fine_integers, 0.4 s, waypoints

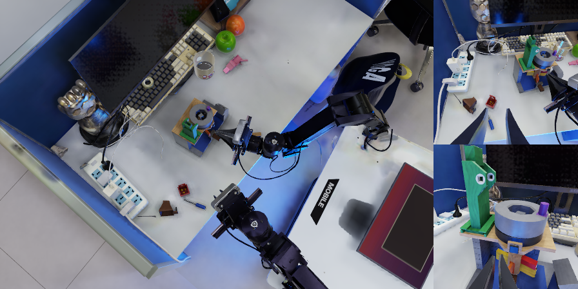R 449 12 145, 98 19 -3, 19 -98 3, 5. L 335 209 309, 85 -25 -46, -28 -96 1, 19. Camera 269 337 1332, 14 -23 -96, -86 -50 0
44876,1153,14454,-21563,-2389,-21071,479,33538,20941,30942,25334,-3549,15375,1870

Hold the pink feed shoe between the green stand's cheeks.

43522,-4949,13319,-22782,-3373,-19972,1500,33624,20870,29149,25175,-3507,15539,1873
